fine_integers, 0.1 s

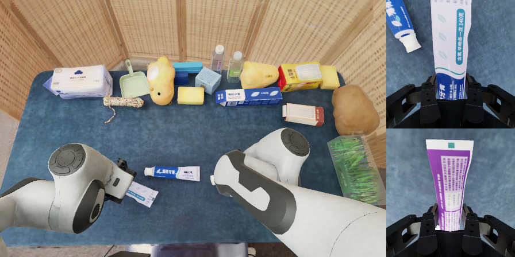R 384 -120 80, -6 23 -97, -94 -33 -2, 34. L 324 255 83, 1 -1 -100, -94 33 -1, 39. Camera 235 9 837, 38 2 -93, 9 -100 1
38374,-11975,7978,-24230,17198,2814,3385,32432,25470,8310,18167,-25606,223,3932

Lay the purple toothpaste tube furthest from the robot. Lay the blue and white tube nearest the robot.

38374,-11976,7978,-24227,17191,2816,8,31882,26002,9017,18339,-25474,69,3
